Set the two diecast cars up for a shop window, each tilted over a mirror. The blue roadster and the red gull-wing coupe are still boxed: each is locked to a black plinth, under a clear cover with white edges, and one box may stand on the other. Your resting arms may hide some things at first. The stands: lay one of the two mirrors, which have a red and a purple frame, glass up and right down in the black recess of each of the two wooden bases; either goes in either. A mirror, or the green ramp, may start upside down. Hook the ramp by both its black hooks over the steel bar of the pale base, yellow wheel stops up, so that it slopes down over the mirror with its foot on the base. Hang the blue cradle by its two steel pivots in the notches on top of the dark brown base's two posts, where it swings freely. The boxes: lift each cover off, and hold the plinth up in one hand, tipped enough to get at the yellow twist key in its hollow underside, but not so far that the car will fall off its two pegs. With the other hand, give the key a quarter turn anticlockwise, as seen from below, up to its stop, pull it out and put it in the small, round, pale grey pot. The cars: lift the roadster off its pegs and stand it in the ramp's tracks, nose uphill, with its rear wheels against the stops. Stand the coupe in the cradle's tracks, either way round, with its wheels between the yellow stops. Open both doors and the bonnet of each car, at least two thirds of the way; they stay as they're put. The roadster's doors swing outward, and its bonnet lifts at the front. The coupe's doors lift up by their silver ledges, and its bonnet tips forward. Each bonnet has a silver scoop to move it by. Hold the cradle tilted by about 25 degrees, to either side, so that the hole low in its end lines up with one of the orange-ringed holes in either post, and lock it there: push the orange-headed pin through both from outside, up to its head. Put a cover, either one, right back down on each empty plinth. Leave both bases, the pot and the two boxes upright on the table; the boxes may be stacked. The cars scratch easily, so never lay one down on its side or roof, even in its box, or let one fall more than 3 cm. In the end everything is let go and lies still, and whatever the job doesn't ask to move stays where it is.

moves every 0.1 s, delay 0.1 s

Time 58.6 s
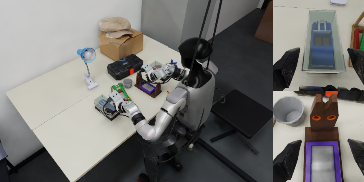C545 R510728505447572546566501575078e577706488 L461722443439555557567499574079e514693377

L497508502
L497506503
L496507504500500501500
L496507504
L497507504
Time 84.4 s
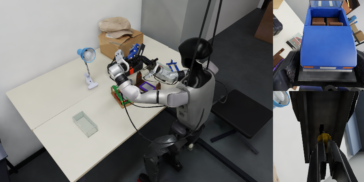C545 R504674495422438511556425465006e587705493 L500674490560512579557425468070e495673419

R500502498
hold
hold
hold
R507508500500501499496 L488509502500495504490
R514516499501501497496 L475519504499489507490
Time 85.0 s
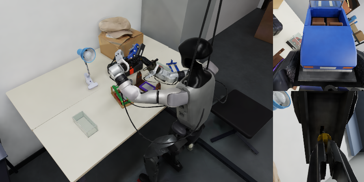C545 R504675494422439510555424466006e588705493 L499674491559512579558425468070e495674419

R516516498 L472521504499488508490
R505513499502502493496 L469520501498487510490
R495514500502504487496 L465518499498485511490
R493512501502504488496 L471514499498487509490
R492513502502504487496 L471511496498488510490
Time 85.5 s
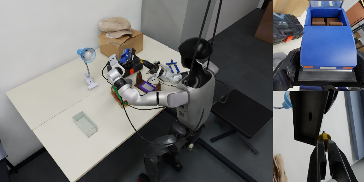C545 R506683495415448512544418463006e593705493 L486684491541521589572432483070e495676416

R489515503502505484496 L468509493497487513490
R491510502502504488496 L473508493497489511490
R490507502503504488496 L474508491497489511490
R488509503503505486496 L470508488497488513490
R490505502503503489496 L474506489497490511490
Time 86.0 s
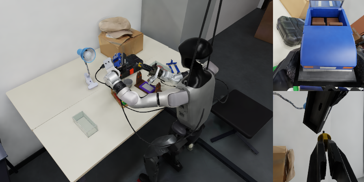C545 R503691496407469518522411461006e593704494 L474689488522531593583444499070e495677412

R491506503503504489496 L476507487496491512490
R489508503503504487496 L474511483496490513490
R490505503503504489496 L475511483496491512490
R490505503503504490496 L478512484496492513490
R490506503503504489496 L478515482496492514490
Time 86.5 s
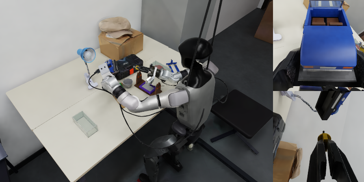C545 R499697497403489523501409458006e590702496 L463695481503539592590458515070e495678406

R489506503504504489496 L477519480495491514490
R490507505504504488496 L479520481496493513490
R490507505503504488496 L482522482497494514490
R489507505503504488496 L481526480496494514490
R492504504503503492496 L486515487498496511490
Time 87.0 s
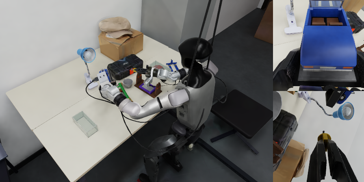C545 R495703498404507528481412457006e586700497 L456707472487546588593475527070e497683400

R492504504503503492496 L487515489499497511490
R491504505503504491496 L489524487498497510490
R489505505504504489496 L488533483496496511490
R492502505503503492496 L490522488497497508490
R492503506503503492496 L491523489498497508490
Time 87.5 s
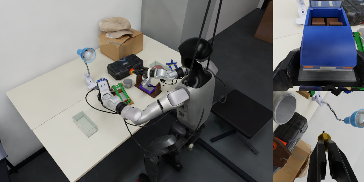C545 R492708499408522532465417457006e582698497 L452719466478547585594488531070e500688396

R490504506503504490496 L492529488498498508490
R489505506503504489496 L493535486497498508490
R492503506503503492496 L493526488497498507490
R492505507502504491496 L494520492498498506490
R491505507502504491496 L495519494498499504490
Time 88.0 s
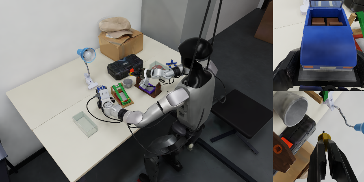C545 R490712500414536536450425457006e577696497 L450730462472547584594496533070e502693397

R490504507503504491496 L497520495498499503490
R492502507503504492496 L497518495498499502490
R494498506502503495496 L497509497
R494498506502502495496 L497506497
R493498506502502495496 L498505497
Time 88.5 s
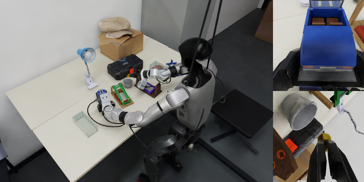C545 R487717500421546540439432458006e571694496 L449737461471547583594498534070e503696399

R492499505503503495496 L499506499
R493500506503503494496 L499506499
R493499507503503494496 L498506499
R493498507502503495496 L498505498
R495496505502502497496 L499504498
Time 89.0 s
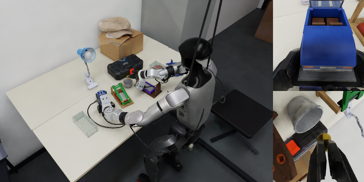C545 R486720501427554543431440459006e568692494 L449739461471547584594498534070e503697401

R496493505 L499502498
R496491505
R496490505 L500502499
R496490504 L500502499
R496490504502501502496
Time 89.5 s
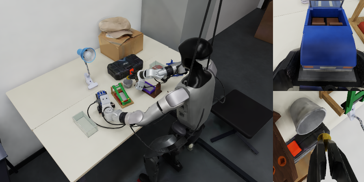C545 R485721501429556543429442460006e566692494 L449739461471547583594499534070e503697401

R497493504
R498495503
R498496501
R499498500
hold
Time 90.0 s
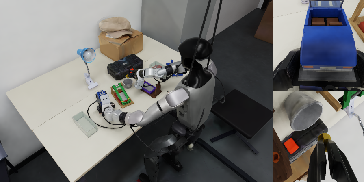C545 R484719502429554545430442459006e566691494 L449739461470547583594499534070e503697401

hold
hold
hold
R500507500 L500500499500500500514
R500513499 L500500499499500500514
R501516499 L500500499500500500511
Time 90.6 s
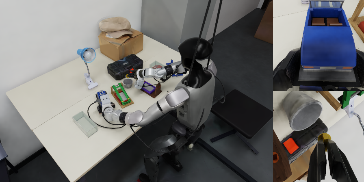C545 R484719502428553545430441459006e566691493 L449739461470547583594500534076e503697401

R503517500 L500503499
R505518500 L500504499
R504517499 L500503499
R505519499
R505519499 L501499502
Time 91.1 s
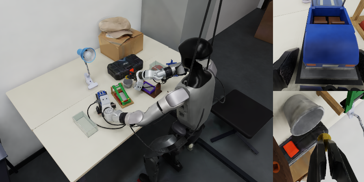C545 R483722502428552545431441459006e565692492 L449740460470547583594500534082e503697401

R505519499
R504517498
R504515499
R505512499
R505511499
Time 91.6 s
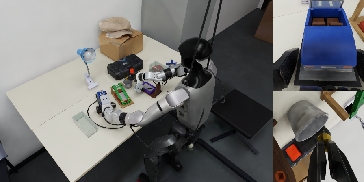C545 R483724502428552545431440459006e565694491 L449739460470547583594500534082e503697401

R505511498
R505511498
R505511498
R503507498
R501503499
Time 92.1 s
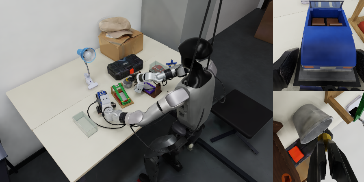C545 R484727502429553545430441459006e566694491 L449739461470547583594500533082e503697401

R501502499
R501502499
hold
hold
hold
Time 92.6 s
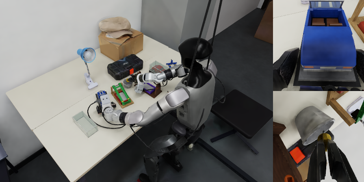C545 R484727502429554545430441459006e566695491 L449739461470547583594500533082e503697401

R500500500500500500517
R500500500500500500517
R500500500500500500512
hold
hold
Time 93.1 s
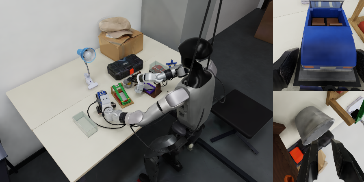C545 R484727502429554545430441459021e566695491 L449739461470547583594500534082e503697401

hold
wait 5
R500493500 L493488505495497498500
R500487500 L487476511491494496500
R500483501 L485468515489493494500
R498474500 L484467513487490493500
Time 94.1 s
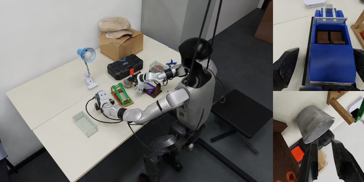C545 R485727502430555545429442460021e566694491 L446734463468552579593500537082e501693402

R496467500 L482466509485487493500
R496475499 L486474498487484495500
R496485498 L490485487490482497500
R497491500 L498496480496481501493
R497491501 L502496480501480505493
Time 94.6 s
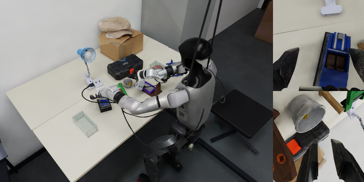C545 R486720502430555545429442460021e566692494 L439722464456567560583504556081e497685407

R496491501 L506498479504480507493
R496491501 L507493483507481508500
R497494501 L506491484508481509500
R499497501 L506492486508482509500
L507494487507481508500
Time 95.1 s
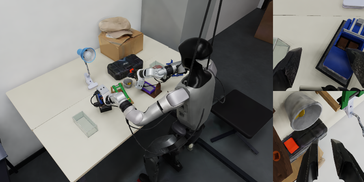C545 R485718502429554545430441459021e566691494 L443726453434561544562510578073e502694397

L507494486507481508500e518525496
L507495486506480508500
L506495484505479508500
L506495483504478507500
L506494484504478506500
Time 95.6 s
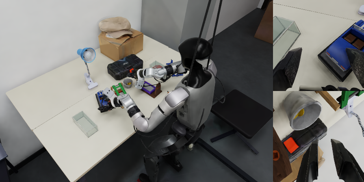C545 R485718502429554545430441459021e566691494 L447726447418551527535507593073e510704396

L507493487503478506500
L507492489503478506500
L507491491503478505500
L507490494503478504500
L505492496502486503500
